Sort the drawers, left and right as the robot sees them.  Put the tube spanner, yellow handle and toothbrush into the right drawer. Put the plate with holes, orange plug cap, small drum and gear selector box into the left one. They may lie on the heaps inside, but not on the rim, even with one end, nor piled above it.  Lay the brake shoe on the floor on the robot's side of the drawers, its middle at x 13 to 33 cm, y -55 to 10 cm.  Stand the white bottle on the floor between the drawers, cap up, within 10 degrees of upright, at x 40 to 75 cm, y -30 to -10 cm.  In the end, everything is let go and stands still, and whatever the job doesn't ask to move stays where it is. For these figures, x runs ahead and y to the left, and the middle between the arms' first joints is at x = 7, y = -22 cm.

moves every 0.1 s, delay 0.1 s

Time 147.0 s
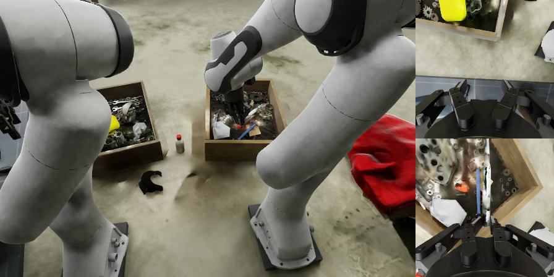C546 R536665428523597491573476436018e560533347 L352638390500600500547500412070e449541328

R539517503503490504490
R534525503504490504490
R528530502504491504490
R518526501503493504490
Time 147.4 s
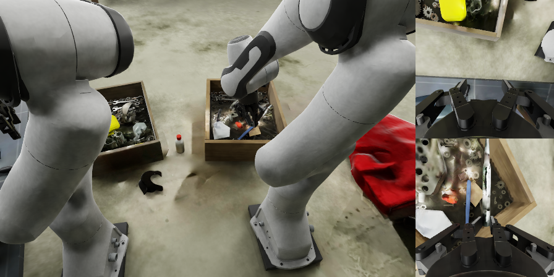C546 R548670429523597494579478443018e561533347 L352638390500600500547500412070e449541328

R510527502502494503490
R504527504501495503490
R501528506502495502490
R501527506501495502490
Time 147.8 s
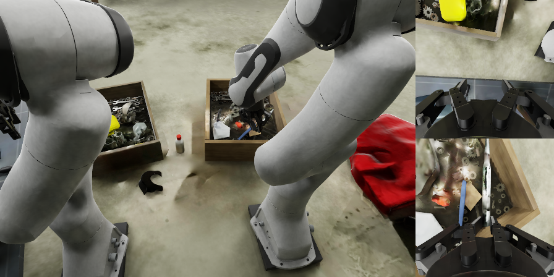C546 R550676428522597496582479446018e561534350 L352638390500600500547500412070e449541328

R501521505501497502490
R501518504501498503490
R501515505502499503490
R501514506503499503490
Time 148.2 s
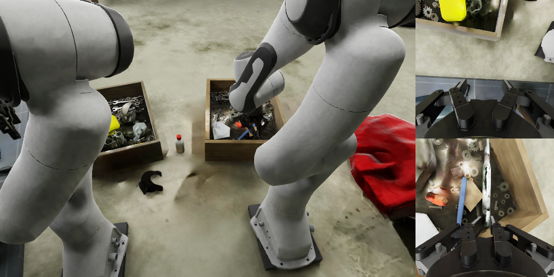C546 R550681428522597495583478448018e559534355 L352638390500600500547500412070e449541328

R501515506503499502490
R501516505502499502490
R500516504
R500513504502500502490
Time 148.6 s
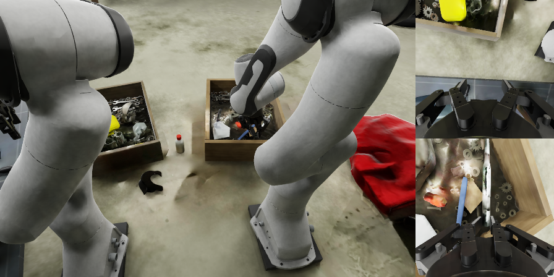C546 R551683428522597495584478450018e558535358 L352638390500600500547500412070e449541328

R500510505502500502490
R500507506503501502490
R500505506503501502490
R500505507503501502490
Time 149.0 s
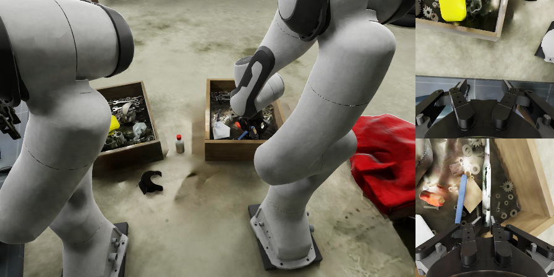C546 R551685428522597495584478450018e557535359 L352638390500600500547500412070e449541328

R500505506503501502490
R500505505502501502490
R500504502
R500503500
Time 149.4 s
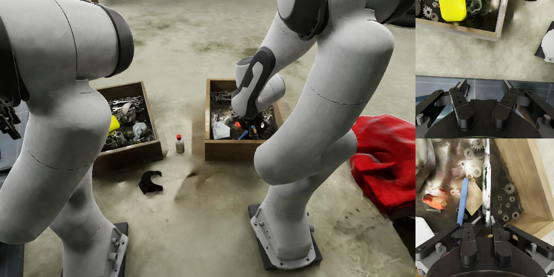C546 R551685430521598497584481449018e557535360 L352638390500600500547500412070e449541328

R499501500
hold
hold
hold
